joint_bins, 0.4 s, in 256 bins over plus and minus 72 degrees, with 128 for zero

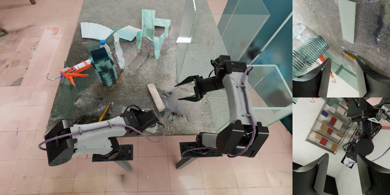R joints -9 71 71 -88 -54 55, 187 -102 290, 15 80 -58, -84 -21 -49, 53. L joints -67 59 31 -44 -35 46, 177 123 97, 63 0 -77, -74 29 -61, 44. Camera -169 43 868, 50 0 -87, -4 -100 -2

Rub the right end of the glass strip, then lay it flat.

128 128 128 128 128 128 158 128 128 128 128 128 128 132
